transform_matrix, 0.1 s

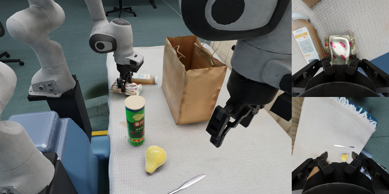R 538 -371 318, -1 0 -100, -89 -45 1, 85. L 334 183 28, 0 0 -100, -46 -89 0, 65. Camera 330 -603 636, 10 75 -65, 99 -13 0
right matrix: 0.455 -0.890 -0.008 0.538 -0.891 -0.455 -0.004 -0.371 0.000 0.009 -1.000 0.318; gripper: 0.085
left matrix: 0.889 -0.458 0.003 0.334 -0.458 -0.889 0.000 0.183 0.003 -0.002 -1.000 0.028; gripper: 0.065

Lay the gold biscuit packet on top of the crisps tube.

left matrix: 0.888 -0.460 0.003 0.334 -0.460 -0.888 0.001 0.183 0.002 -0.002 -1.000 0.042; gripper: 0.040
